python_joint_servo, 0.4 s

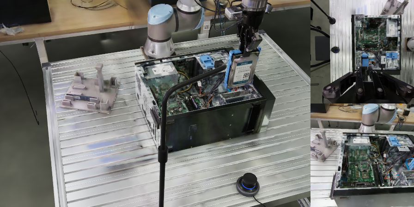R joints 90 -84 82 -89 -89 -89, 545 140 350, 0 0 -100, -100 -1 0, 26. Camera 1456 -438 1030, -72 21 -67, 27 96 1
arm.servo_j([1.579, -1.473, 1.433, -1.556, -1.560, -1.556])
arm.gripper.move(0.026)

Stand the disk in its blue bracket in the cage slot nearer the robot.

arm.servo_j([1.579, -1.472, 1.503, -1.628, -1.561, -1.556])
arm.gripper.move(0.000)
